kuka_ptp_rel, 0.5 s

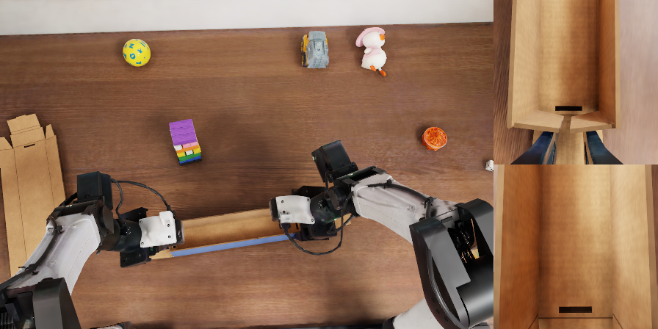R joints 20 100 46 -28 -29 -75, 243 -77 14, -6 50 -86, 99 12 0, 61. L joints 8 85 35 -41 29 92, 207 194 36, 6 -49 -87, -99 -13 1, 21. Camera 33 30 896, 37 -1 -93, -3 -100 0

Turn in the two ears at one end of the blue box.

R: GRIP(57.5)
L: PTP_REL {A1 -0.01, A2 0.56, A3 0.08, A4 0.05, A5 -0.30, A6 -0.09}
L: GRIP(20.0)
